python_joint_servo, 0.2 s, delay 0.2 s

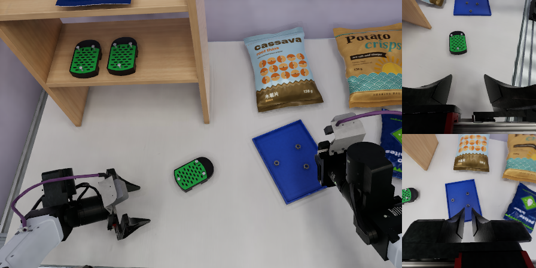R joints 18 58 28 0 5 2, 301 -218 133, 85 19 -50, 23 -97 1, 17. L joints 12 69 18 -17 65 64, 206 206 59, 36 -85 -38, -92 -40 2, 83. Camera -14 -12 852, 46 9 -88, 4 -100 -8
right.servo_j([0.322, 1.009, 0.482, -0.006, 0.084, 0.037])
right.gripper.move(0.017)
left.servo_j([0.215, 1.205, 0.318, -0.292, 1.136, 1.117])
left.gripper.move(0.083)

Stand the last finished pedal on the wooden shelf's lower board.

right.servo_j([0.174, 0.979, 0.556, -0.201, 0.026, 0.015])
right.gripper.move(0.016)
